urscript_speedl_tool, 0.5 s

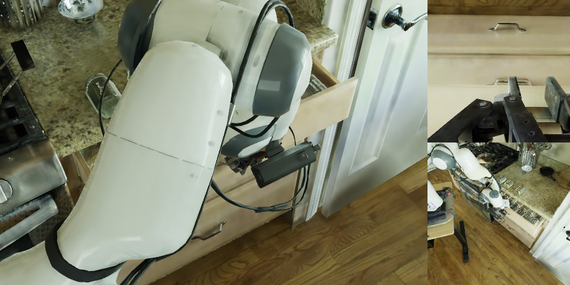R 77 977 801, -12 96 24, -86 1 -51, 28. Camera 852, 0 74 67, 100 0 0

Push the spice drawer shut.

speedl(in_tool([-0.134, 0.000, 0.035, 0.00, -0.07, 0.00]), a=5)
rq_move(173)
